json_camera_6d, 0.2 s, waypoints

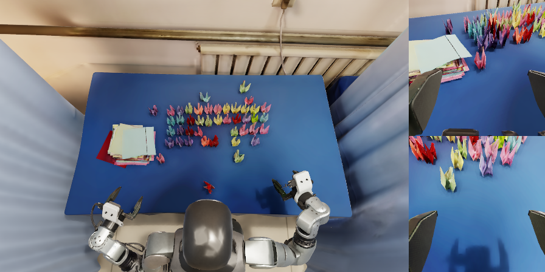R 292 150 863, -34 -49 80, 93 -30 21, 82. L -264 208 842, 38 -73 57, 92 37 -14, 82. Camera 1048, 2 -35 -94
{"right": {"position": [0.292, 0.150, 0.863], "rotation": [-0.135, -0.817, -0.561, 0.931, -0.298, 0.210], "gripper": 0.082}, "left": {"position": [-0.264, 0.208, 0.842], "rotation": [0.105, -0.575, -0.811, 0.920, 0.365, -0.140], "gripper": 0.082}}

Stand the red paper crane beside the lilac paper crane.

{"right": {"position": [0.283, 0.154, 0.867], "rotation": [-0.149, -0.813, -0.563, 0.924, -0.318, 0.214], "gripper": 0.082}, "left": {"position": [-0.264, 0.208, 0.842], "rotation": [0.105, -0.575, -0.811, 0.920, 0.365, -0.140], "gripper": 0.082}}
